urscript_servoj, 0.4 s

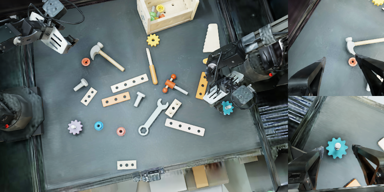R joints 0 -2 56 41 65 -144, -129 -315 57, -59 -33 -74, -47 88 -2, 58. L joints 36 -20 43 3 31 -2, 212 193 156, 35 -45 -82, -81 -58 -3, 59. Camera -191 1 862, 19 -3 -98, -20 -98 -1
servoj([0.0060, -0.0435, 0.9840, 0.7210, 1.1410, -2.5113]) # right
rq_move(5) # right
servoj([0.6363, -0.3435, 0.7582, 0.0524, 0.5440, -0.0267]) # left
rq_move(0) # left

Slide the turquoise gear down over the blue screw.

servoj([-0.0893, -0.1858, 0.9176, 0.6381, 1.3291, -2.4287]) # right
rq_move(0) # right
